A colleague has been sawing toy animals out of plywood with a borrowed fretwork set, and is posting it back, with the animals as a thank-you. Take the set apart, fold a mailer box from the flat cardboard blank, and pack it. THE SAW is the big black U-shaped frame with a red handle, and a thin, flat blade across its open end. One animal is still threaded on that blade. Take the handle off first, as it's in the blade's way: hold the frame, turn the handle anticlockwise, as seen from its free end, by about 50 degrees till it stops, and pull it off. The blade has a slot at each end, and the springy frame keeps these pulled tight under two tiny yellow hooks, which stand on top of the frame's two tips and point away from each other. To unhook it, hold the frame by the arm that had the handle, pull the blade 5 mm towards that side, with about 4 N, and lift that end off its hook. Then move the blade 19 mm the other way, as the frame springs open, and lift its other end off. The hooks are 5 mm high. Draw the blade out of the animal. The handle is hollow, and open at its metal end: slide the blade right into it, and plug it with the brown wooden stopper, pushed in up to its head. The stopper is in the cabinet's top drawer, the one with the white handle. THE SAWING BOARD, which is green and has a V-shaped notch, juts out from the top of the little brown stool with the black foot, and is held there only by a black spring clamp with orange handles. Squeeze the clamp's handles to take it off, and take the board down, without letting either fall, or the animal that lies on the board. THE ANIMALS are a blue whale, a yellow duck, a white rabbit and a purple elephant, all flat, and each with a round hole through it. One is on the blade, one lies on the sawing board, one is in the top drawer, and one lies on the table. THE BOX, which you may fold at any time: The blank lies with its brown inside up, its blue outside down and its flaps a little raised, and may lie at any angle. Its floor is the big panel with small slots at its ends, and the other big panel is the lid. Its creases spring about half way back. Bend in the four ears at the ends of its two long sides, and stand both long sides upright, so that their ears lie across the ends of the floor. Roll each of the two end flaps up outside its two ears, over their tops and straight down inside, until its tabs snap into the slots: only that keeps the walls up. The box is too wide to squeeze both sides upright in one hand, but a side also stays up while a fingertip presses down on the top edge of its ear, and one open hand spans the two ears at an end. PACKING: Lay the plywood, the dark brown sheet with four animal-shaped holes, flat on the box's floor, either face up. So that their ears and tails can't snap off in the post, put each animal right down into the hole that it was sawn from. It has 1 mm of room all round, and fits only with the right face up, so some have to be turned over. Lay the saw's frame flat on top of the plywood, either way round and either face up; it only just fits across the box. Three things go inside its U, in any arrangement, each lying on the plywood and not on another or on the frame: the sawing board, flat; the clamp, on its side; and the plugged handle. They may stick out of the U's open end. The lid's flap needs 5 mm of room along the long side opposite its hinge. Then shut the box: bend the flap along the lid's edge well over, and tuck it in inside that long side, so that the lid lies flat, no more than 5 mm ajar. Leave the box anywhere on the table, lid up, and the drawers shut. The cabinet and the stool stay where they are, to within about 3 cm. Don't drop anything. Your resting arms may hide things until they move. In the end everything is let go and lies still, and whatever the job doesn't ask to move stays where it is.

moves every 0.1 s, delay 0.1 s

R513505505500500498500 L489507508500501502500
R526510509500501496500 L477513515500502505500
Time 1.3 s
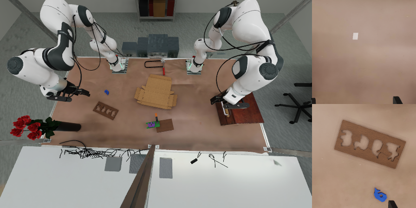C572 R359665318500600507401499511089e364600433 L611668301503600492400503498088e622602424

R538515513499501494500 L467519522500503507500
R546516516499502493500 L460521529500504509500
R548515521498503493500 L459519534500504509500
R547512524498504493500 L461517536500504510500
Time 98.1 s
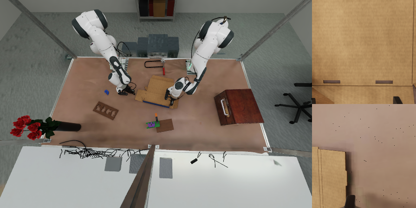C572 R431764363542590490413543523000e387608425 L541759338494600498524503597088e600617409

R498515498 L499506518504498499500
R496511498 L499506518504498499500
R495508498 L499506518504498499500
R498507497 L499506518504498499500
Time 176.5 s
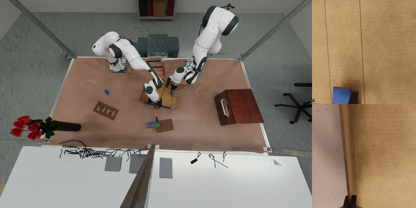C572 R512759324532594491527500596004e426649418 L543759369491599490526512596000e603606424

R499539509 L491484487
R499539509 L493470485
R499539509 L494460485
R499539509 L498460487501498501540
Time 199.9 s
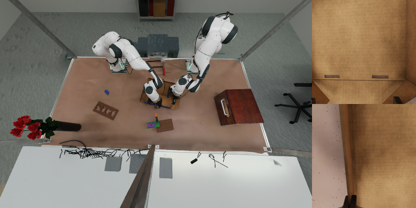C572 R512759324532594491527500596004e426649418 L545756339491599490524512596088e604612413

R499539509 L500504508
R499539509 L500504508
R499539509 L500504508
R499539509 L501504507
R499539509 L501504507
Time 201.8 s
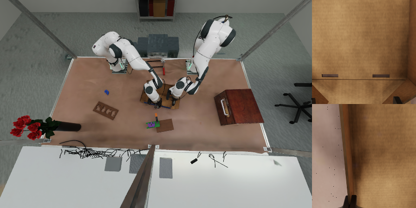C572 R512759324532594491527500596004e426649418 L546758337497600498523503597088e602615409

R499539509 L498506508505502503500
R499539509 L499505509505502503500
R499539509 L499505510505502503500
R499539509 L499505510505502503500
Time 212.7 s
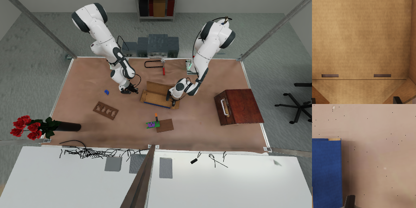C572 R443751362543590489413545522001e388604434 L546759337498600500523501597088e602617408

R506523496 L498506510505502503500
R506522496500500497500 L498506510505502503500
R510514494 L498506510505502503500
R515508493500500497500 L498506510505502503500
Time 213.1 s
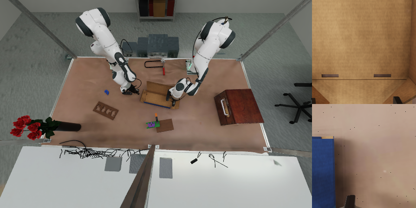C572 R445758361545589488414546522001e392608429 L546759337498600500523501597088e602617408

R518498493500500496515 L498506510505502503500
R519490493500499496515 L498506510505502503500
R518486494500499498534 L498506510505502503500
R517484495501500500522 L498506510505502503500
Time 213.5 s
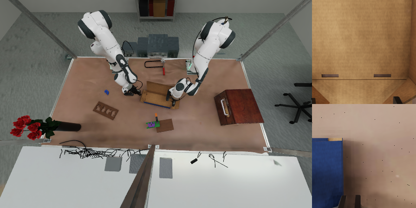C572 R450758359547587488415548521017e394609427 L546759337498600500523501597088e602617408

R518484496502500503536 L498506510505502503500
R521484497502500506523 L498506510505501503500
R523487497502500506519 L498506510505501503500
R524490497501501505509 L498506510505501503500
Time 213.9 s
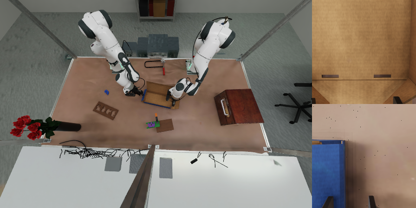C572 R454756358544589490414546521049e395609428 L546759337498600500523501597088e602617408

R519497497500501504500 L498506510505501503500
R512504496500501503500 L498507510505501503500
R505511495500501503500 L498506510505501503500
R501516494501501503500 L498506510505501503500
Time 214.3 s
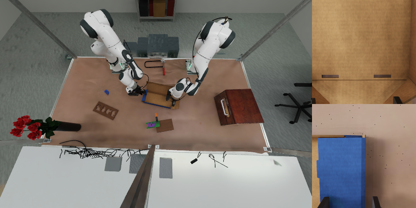C572 R461754358543590490413544521055e397610429 L546759337498600500523501597088e602617408

R505514493501501504500 L498507510505501503500
R510511492501501506500 L498506510505501503500
R515507492501501507491 L498506510505502503500
R520503492501501508491 L498507510505502503500
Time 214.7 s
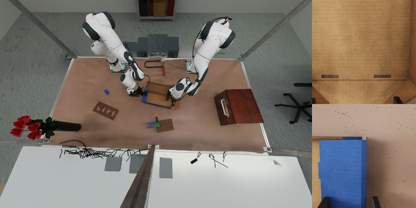C572 R463757356540591491411541522055e400612427 L546759337498600500523501597088e602617408

R519504494502501510482 L498507510505502503500
R517504494502501512491 L498507509505502503500
R512506496504501517491 L498507509505502503500
R507507497505501521500 L498507509505502503500
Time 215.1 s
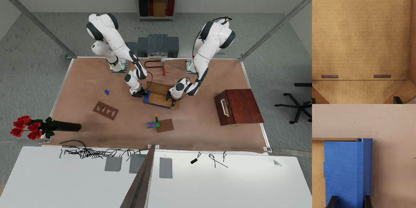C572 R467758355532595493408532522037e405614429 L546759337498600500523500597088e602617408

R503511498506501523494 L498507509505501503500
R501513498505501523494 L498507510505501503500
R500514497504501520494 L498507510505501503500
R501515497502501514492 L498507510505502503500
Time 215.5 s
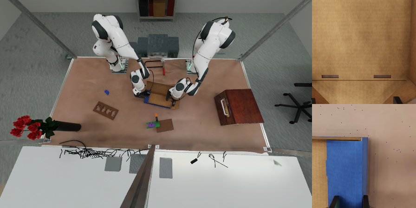C572 R467759356512599499404512523031e412617433 L546758337498600500522500597088e602617408

R499516496500501510492 L498507510505502503500
R498516496499501508493 L498507510505502503500
R499514497499501507500 L498507511505502503500
R499510497499501506500 L498507510505501502500
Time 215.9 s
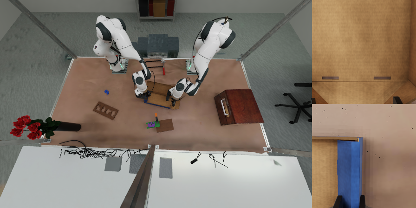C572 R467763356504600501403504523024e416621433 L546758336498600501523500597088e603617408

R499506497499501505500 L498507510504501502500
R499503497499502504500 L498507510504501502500
R499500497499502503500 L498507510504501502500
R499500497499502503500 L498507510504501502500
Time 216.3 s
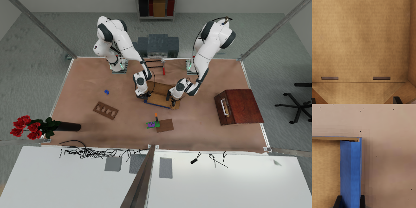C572 R467765356503600501403502523024e418623433 L546758336498600501523500597088e603617408

R499500497499502503500 L498507510504501502500
R499500497499501503500 L498507510504501502500
R499500497 L498507510504501502500
R499500497 L498507510504501502500
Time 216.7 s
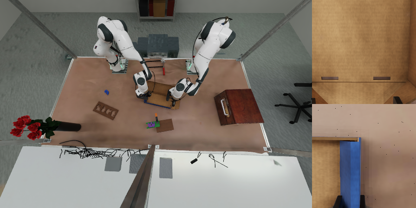C572 R467765356501600501403500524024e418623433 L546758336498600501523500597088e603617408

R499500497 L498507510504501502500
R499500497 L498507510504501502500
R499500497 L498507510504501502500
R500499498 L498507510504501502500
